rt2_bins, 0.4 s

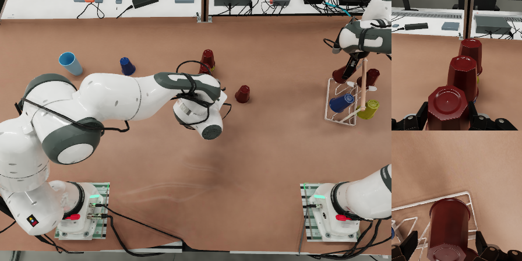R 541 -632 138, -14 -16 -98, 86 -51 -4, 83. L 489 14 120, 84 9 -54, 10 -99 0, 60. Camera -52 24 1048, 33 2 -94, 0 -100 -2

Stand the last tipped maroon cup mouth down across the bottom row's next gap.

0 129 127 128 128 128 129 142 128 128 128 128 128 128 1
